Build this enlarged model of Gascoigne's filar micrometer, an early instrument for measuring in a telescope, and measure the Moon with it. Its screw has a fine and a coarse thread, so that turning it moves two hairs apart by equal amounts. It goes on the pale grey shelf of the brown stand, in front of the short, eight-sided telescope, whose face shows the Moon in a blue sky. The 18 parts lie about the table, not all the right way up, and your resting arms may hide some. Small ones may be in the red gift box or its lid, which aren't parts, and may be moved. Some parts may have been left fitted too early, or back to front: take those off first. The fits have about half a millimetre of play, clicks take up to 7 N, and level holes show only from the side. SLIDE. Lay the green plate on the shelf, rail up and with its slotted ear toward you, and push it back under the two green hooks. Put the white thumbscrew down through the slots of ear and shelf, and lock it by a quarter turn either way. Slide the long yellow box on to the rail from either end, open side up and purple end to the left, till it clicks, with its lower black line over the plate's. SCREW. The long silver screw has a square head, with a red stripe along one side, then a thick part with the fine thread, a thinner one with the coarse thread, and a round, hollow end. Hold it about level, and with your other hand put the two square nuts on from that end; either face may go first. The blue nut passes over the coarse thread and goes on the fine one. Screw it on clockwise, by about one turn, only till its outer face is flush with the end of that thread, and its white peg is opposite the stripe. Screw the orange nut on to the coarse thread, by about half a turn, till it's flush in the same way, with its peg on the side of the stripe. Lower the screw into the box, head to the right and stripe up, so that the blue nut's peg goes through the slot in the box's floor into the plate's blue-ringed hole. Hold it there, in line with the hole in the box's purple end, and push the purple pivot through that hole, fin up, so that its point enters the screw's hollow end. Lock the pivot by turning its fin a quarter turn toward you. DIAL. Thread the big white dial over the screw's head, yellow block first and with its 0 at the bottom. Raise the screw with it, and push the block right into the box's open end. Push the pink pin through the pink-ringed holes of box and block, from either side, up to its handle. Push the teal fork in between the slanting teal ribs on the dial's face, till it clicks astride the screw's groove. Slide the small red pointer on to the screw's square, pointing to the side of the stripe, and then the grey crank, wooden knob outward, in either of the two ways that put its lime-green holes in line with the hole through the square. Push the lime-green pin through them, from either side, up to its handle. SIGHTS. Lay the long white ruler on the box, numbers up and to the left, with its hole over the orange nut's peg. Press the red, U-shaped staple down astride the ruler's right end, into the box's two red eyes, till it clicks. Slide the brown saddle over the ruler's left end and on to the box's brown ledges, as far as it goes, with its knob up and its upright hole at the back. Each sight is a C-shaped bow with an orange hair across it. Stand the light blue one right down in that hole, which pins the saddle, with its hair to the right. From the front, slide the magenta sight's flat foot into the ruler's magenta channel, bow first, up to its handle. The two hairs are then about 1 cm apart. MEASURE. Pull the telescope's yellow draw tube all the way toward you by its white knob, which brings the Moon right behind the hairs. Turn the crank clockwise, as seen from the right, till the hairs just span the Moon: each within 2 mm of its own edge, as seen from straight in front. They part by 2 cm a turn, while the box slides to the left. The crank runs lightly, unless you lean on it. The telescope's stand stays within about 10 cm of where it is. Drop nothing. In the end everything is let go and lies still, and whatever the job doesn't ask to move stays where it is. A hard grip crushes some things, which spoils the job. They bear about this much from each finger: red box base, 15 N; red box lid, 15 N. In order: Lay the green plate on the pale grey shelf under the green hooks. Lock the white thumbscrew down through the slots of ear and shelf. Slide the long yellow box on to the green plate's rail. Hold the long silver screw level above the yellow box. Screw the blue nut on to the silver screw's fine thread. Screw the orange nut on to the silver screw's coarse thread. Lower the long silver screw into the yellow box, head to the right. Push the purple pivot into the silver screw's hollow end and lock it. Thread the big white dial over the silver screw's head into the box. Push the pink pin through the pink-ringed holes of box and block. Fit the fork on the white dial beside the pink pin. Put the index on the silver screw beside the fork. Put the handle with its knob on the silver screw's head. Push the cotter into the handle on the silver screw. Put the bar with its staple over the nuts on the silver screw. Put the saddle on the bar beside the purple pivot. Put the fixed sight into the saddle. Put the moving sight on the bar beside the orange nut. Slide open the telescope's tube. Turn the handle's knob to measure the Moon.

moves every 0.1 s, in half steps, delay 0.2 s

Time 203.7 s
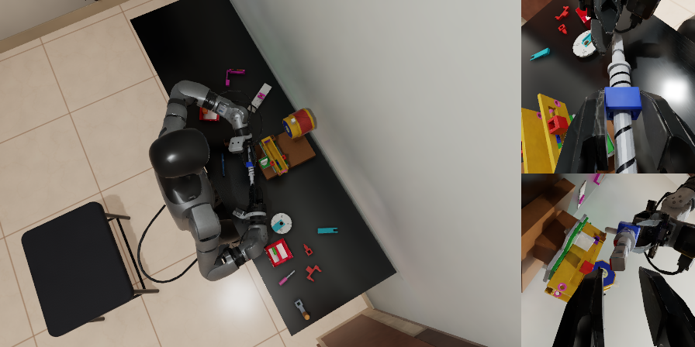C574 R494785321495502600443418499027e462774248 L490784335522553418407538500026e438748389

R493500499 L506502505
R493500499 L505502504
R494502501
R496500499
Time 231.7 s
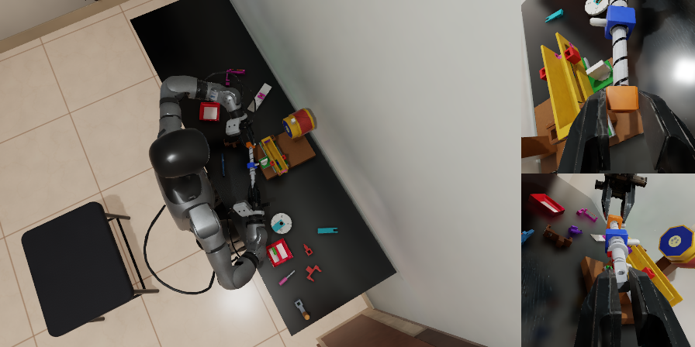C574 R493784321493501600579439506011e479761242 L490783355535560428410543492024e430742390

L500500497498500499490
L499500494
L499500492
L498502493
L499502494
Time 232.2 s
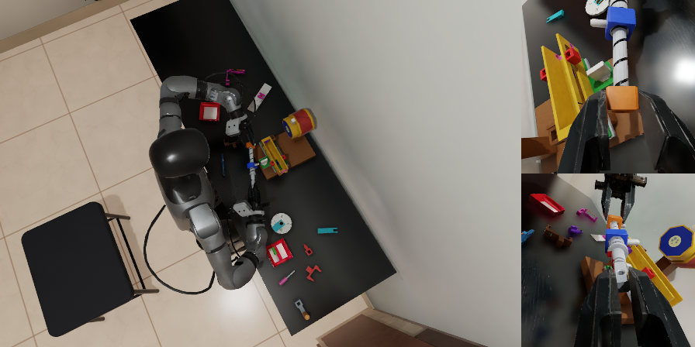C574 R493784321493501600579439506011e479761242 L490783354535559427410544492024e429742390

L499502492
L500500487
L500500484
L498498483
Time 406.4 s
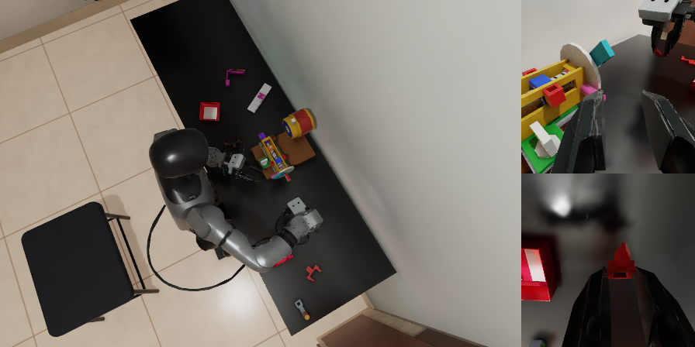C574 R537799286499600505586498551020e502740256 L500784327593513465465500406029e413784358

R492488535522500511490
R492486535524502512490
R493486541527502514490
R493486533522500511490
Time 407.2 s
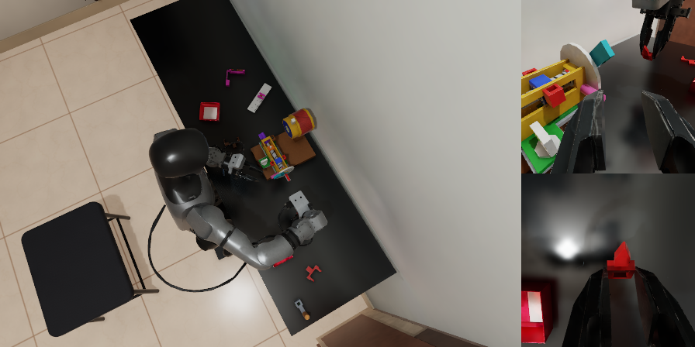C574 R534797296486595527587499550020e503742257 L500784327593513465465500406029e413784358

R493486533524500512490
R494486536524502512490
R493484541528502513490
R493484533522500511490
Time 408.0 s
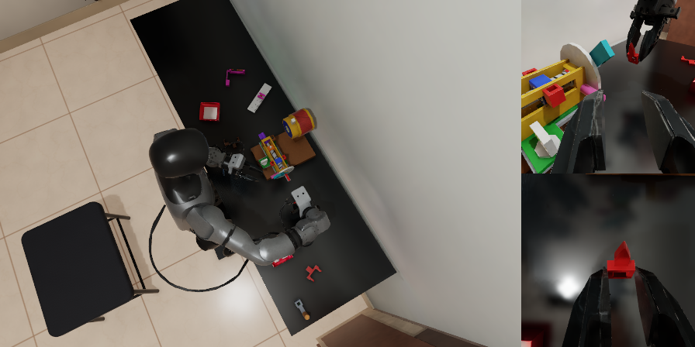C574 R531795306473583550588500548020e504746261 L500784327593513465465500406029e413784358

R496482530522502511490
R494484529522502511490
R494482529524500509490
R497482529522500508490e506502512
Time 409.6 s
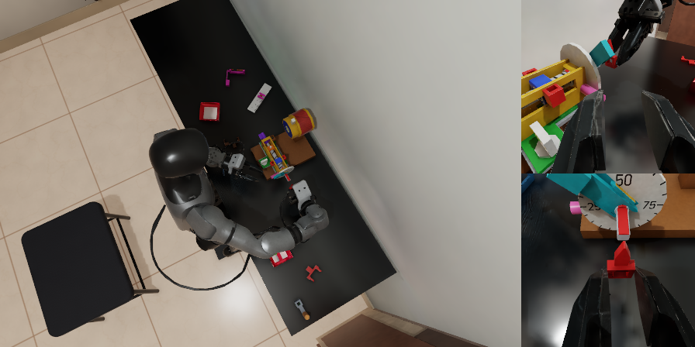C574 R527792318462562569588501547020e505751266 L500784327593513465465500406029e413784358

R497488516509500502490
R496488517509500502490
R496488517509500502490e503492505
R497488516507500501490e505490504
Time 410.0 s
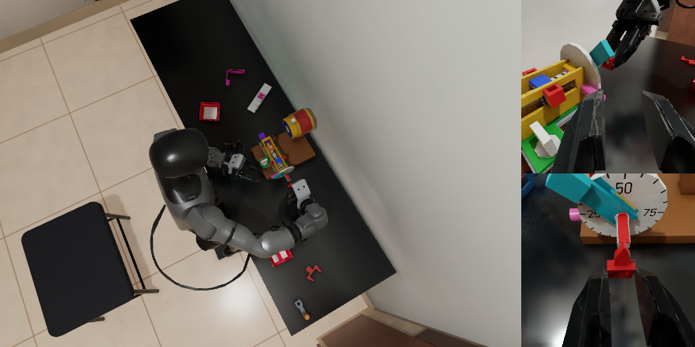C574 R526792320462560570588501547020e505751266 L500784327593513465465500406029e413784358

R498490512
R502488507
R503486505
R503486505
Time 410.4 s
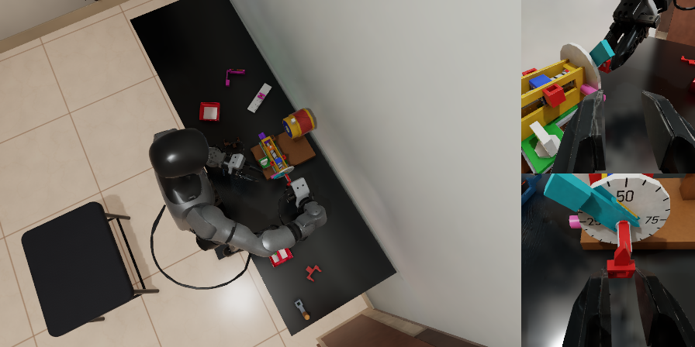C574 R525793322461558571588502547020e505751267 L500784327593513465465500406029e413784358

R506486505
R506486505
R505490504
R500494503
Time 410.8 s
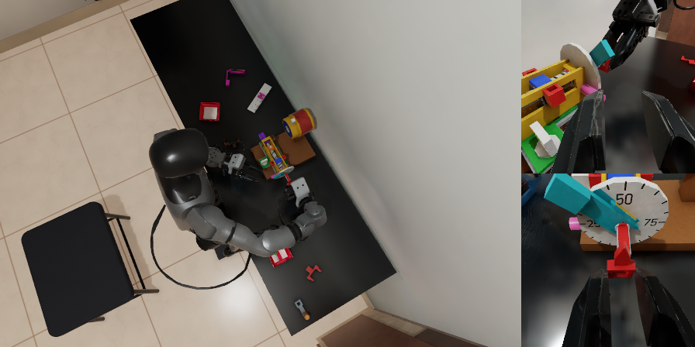C574 R526792322461558572588501547020e505751267 L500784327593513465465500406029e413784358

R500496503
hold
hold
hold
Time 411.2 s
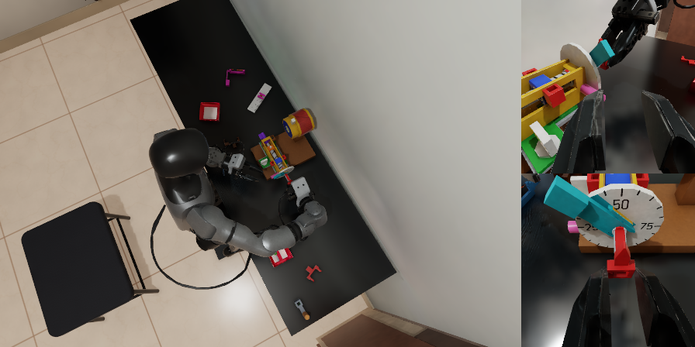C574 R526791322461557572588500547020e505750267 L500784327593513465465500406029e413784358

hold
R497498503
R496498505499500502490
R493500505
R497500503
hold
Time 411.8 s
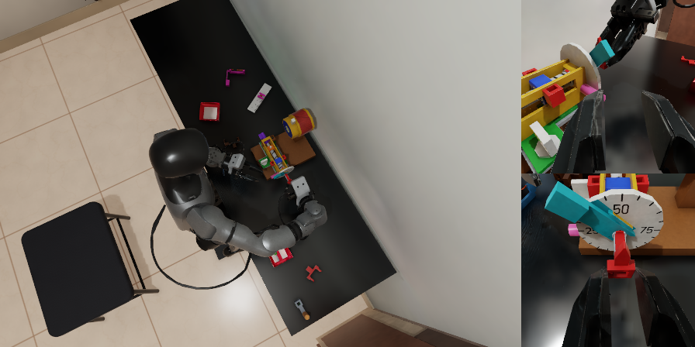C574 R526790323461557572588500547020e505750267 L500784327593513465465500406029e413784358

R497502500
hold
R496502502
R495502503
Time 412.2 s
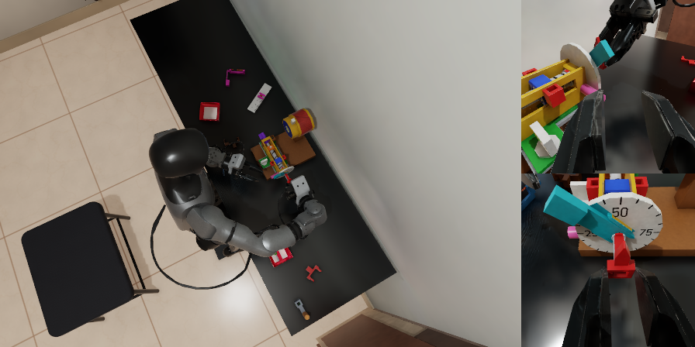C574 R525790324461557572588501547020e505750267 L500784327593513465465500406029e413784358

R495502506
R496502505
R495502503
R495502503
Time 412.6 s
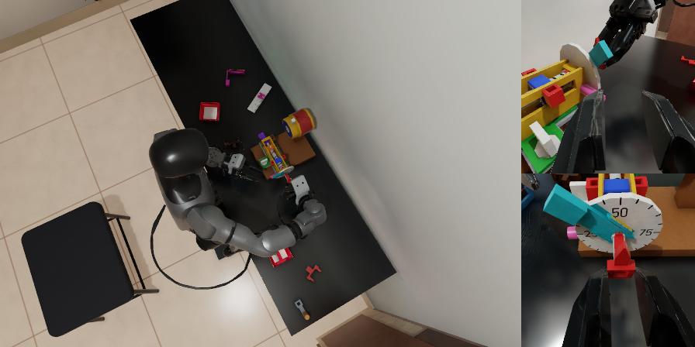C574 R525790324461557572589501547020e505750267 L500784327593513465465500406029e413784358

R495502503
R495502503
R495502503
R495502503
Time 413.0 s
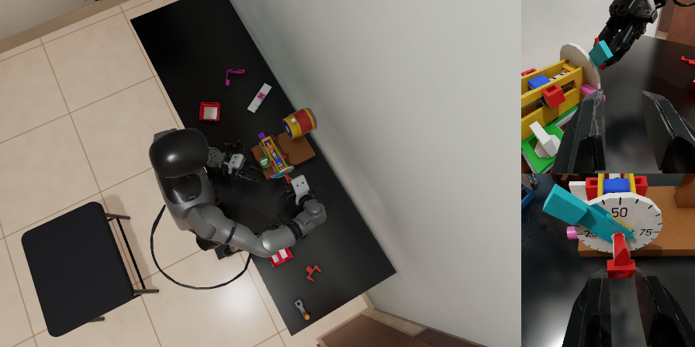C574 R525790324462558572589501546020e505750267 L500784327593513465465500406029e413784358

R497500503
hold
hold
hold
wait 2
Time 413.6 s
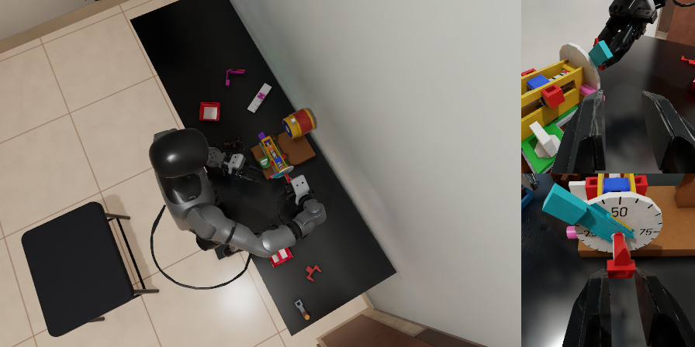C574 R525791324461558572589501546020e505750267 L500784327593513465465500406029e413784358

R508500491
R506500492
R505500494
R504500495
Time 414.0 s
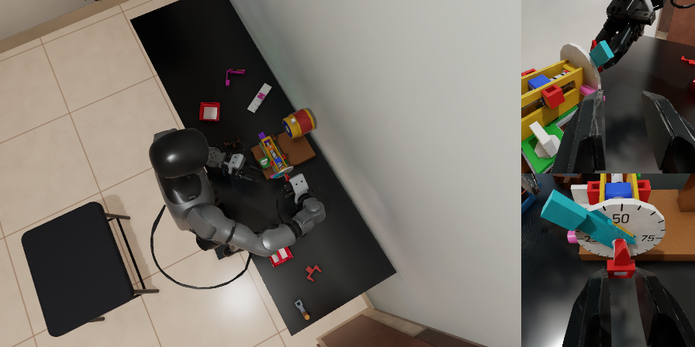C574 R524791325460557572588501547020e506750267 L500784327593513465465500406029e413784358

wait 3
R499502502
R496502507
R494502508
R492502509
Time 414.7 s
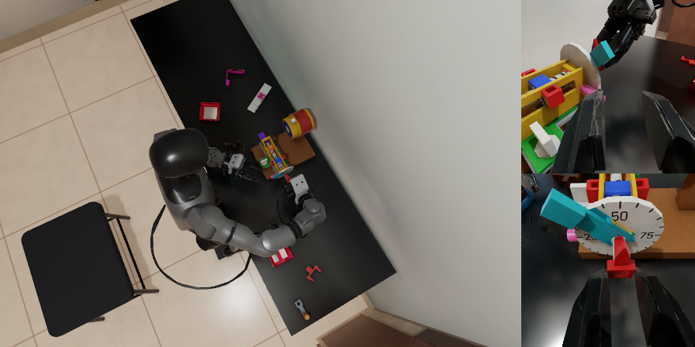C574 R525791325461557572588501547020e505750267 L500784327593513465465500406029e413784358

R492500509
R492500509
R493500512
R493500512
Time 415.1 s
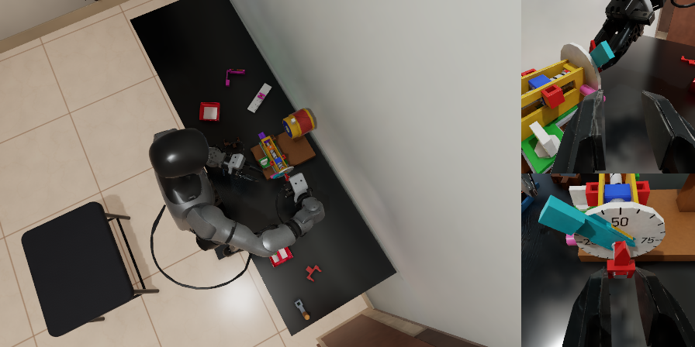C574 R524791326461557572588501547020e505750267 L500784327593513465465500406029e413784358

R494500511
R493500512
R493500512
R491500514
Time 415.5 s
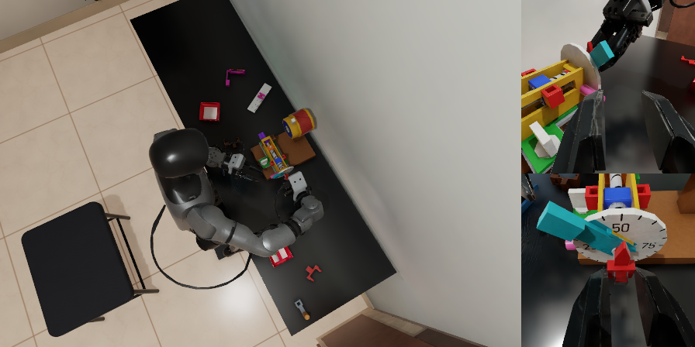C574 R523791327462557572589501546020e506750267 L500784327593513465465500406029e413784358

R490500515
R490500512
R492500509
R494500508
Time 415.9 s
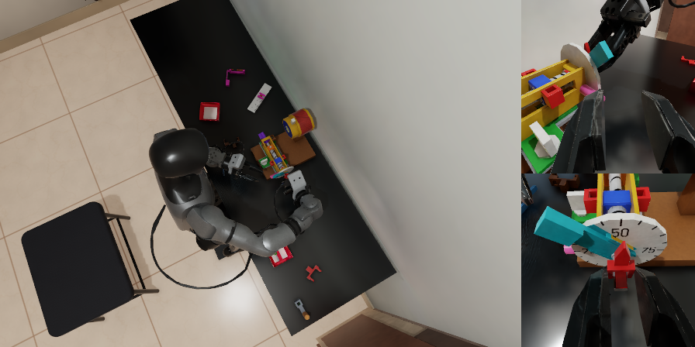C574 R523791328462558572589501546020e506750267 L500784327593513465465500406029e413784358

R496500505
R496500505
R496500505
R496500505
hold
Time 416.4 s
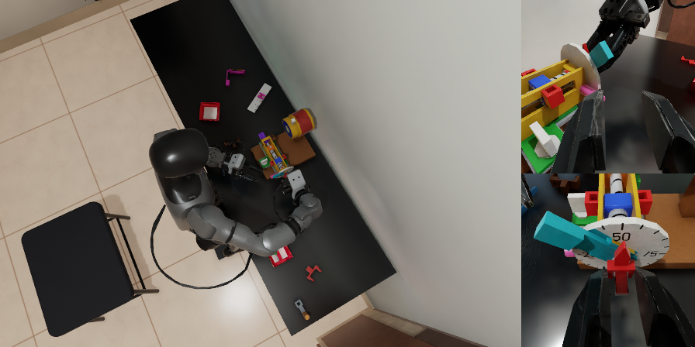C574 R522791329461557572588501547020e506750267 L500784327593513465465500406029e413784358

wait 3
R500500500500500500514
R500500500500500500509
R500500500500500500507
hold
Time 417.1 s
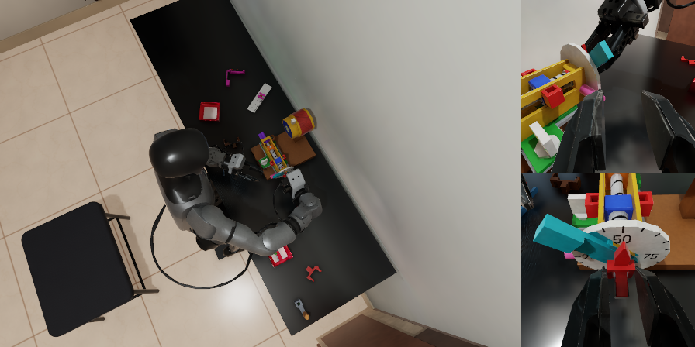C574 R522791329461557572588501547024e506750267 L500784327593513465465500406029e413784358

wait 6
R505494491500500500507
R510488482500500500508
R516482474500502500505
R518476471
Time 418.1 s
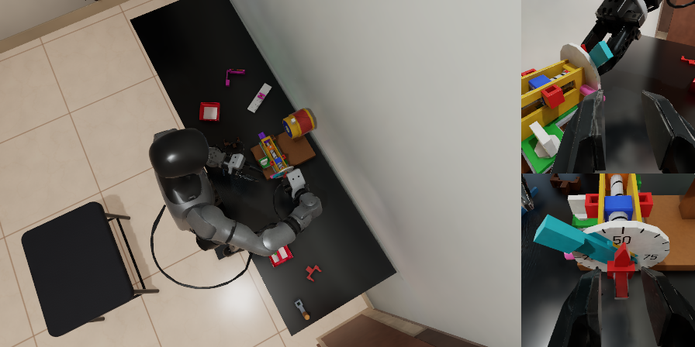C574 R522791329461558572588501547033e506749267 L500784327593513465465500406029e413784358

R517474473
R515476479
R512486476497502497500
R508494471492502494500
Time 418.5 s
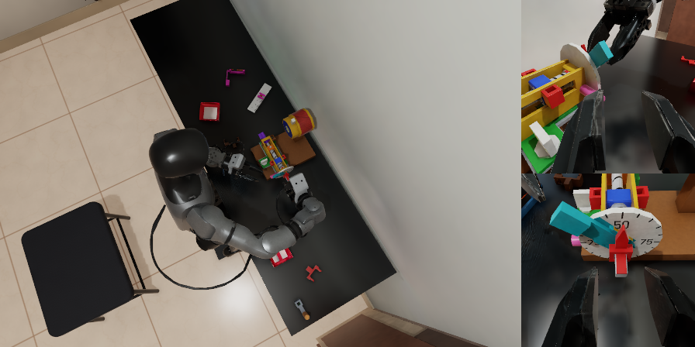C574 R525788324461558571588501547035e505747265 L500784327593513465465500406029e413784358

R506498464489500491500
R503504464486500491500
R503506464488500493500
R505506463487500494500
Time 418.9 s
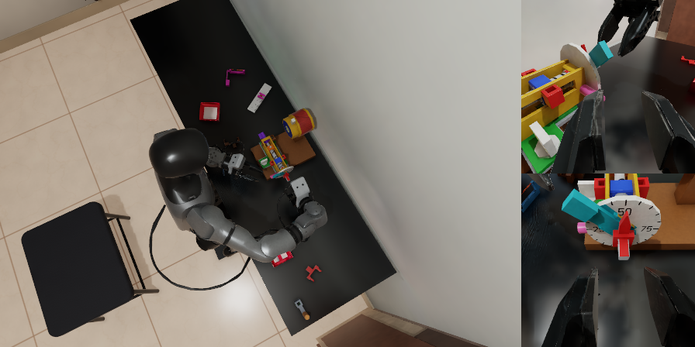C574 R525787319463563568588500547035e505745262 L500784327593513465465500406029e413784358

R505508463487500494500
R503510461485502493500
R503508461485500493500
R502510460485502493500
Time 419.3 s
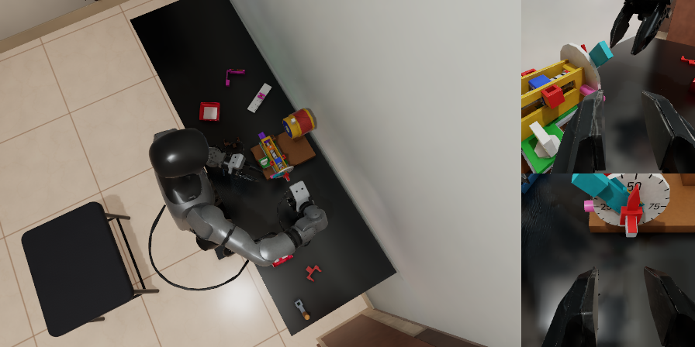C574 R526787314466569564588500547035e504743260 L500784327593513465465500406029e413784358

R502512460485502493500
R503510458485502493500
R503510471489502494500
R503510471489502494500
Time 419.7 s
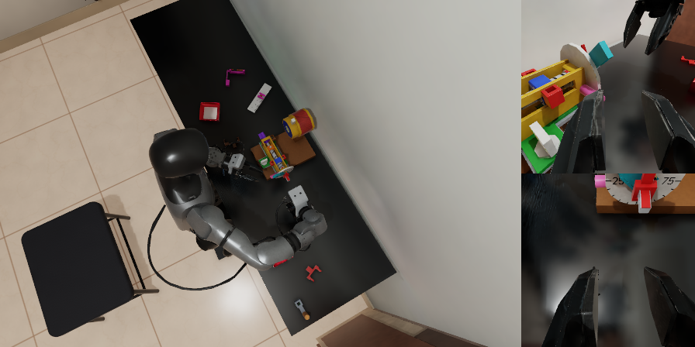C574 R526788308468575558588500548035e503741257 L500784327593513465465500406029e413784358

R504510467487502494500
R504510460485502493500
R503510458485502493500
R503510458485502493500
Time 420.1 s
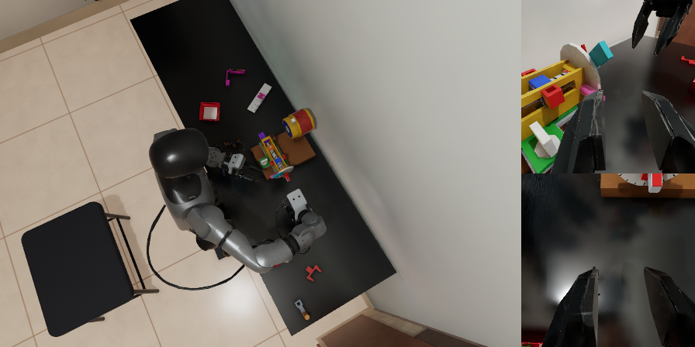C574 R526789303471579553588500548035e502739255 L500784327593513465465500406029e413784358

R503510458485502493500
R502510468488502496500
R502508468488502496500
R502510466487502494500
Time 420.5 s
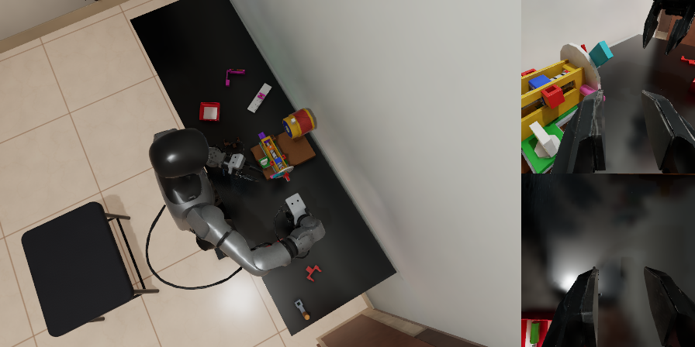C574 R526790298474584547587499549035e500737253 L500784327593513465465500406029e413784358

R504510457485504493500
R504512457485504493500
R504512457485502493500
R503510456485502493500
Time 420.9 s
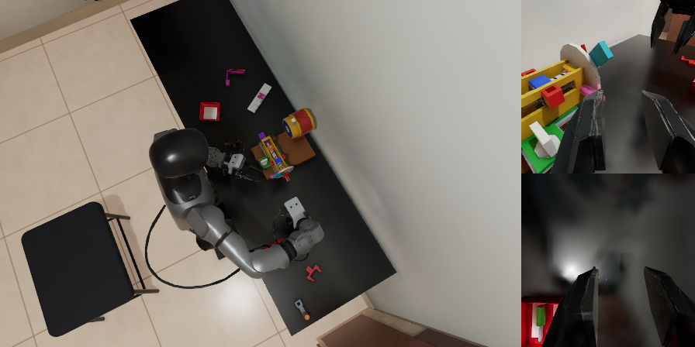C574 R527791293477588542587499549035e499735251 L500784327593513465465500406029e413784358

R502508466488502496500
R501508467488502496500
R502510466487502494500
R503510458485502493500
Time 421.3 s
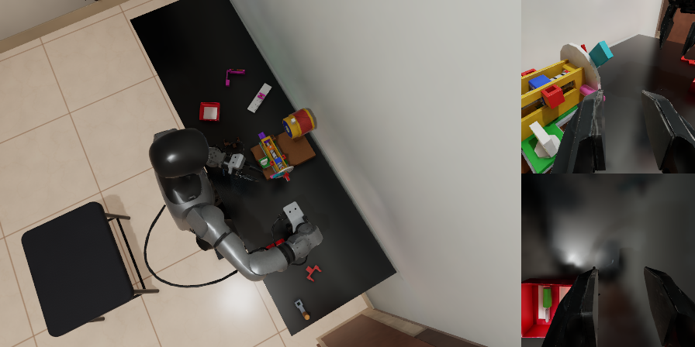C574 R527792288481591536587499549035e497734250 L500784327593513465465500406029e413784358

R504510454484504492500
R502510453484504492500
R502510453484502492500
R502510466488502496500
